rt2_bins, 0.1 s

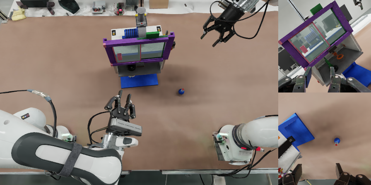R 443 -325 340, -32 42 -85, -42 -86 -27, 68. L 157 88 344, 98 -15 -14, -21 -80 -56, 39. Camera -51 23 935, 35 0 -94, 0 -100 -1

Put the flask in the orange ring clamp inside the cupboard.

0 128 123 127 120 119 137 30 128 135 131 115 135 127 97
